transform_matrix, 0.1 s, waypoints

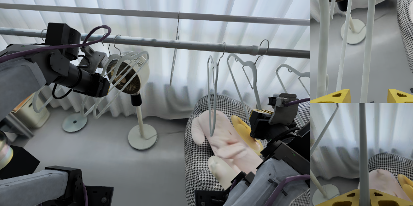R 221 -311 164, 95 0 -30, 0 -100 -3, 5. L 283 183 196, 56 -18 -81, -30 -95 0, 29. Camera -113 -17 568, 67 4 -74, 4 -100 -1
right matrix: 0.301 -0.004 0.954 0.221 -0.026 -1.000 0.004 -0.311 0.953 -0.026 -0.301 0.164; gripper: 0.005
left matrix: 0.769 -0.302 0.564 0.283 -0.242 -0.953 -0.180 0.183 0.592 0.002 -0.806 0.196; gripper: 0.029

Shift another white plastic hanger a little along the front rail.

right matrix: 0.264 -0.079 0.961 0.217 -0.024 -0.997 -0.076 -0.332 0.964 -0.003 -0.265 0.199; gripper: 0.000
left matrix: 0.716 -0.395 0.576 0.284 -0.310 -0.919 -0.246 0.187 0.626 -0.002 -0.780 0.204; gripper: 0.030
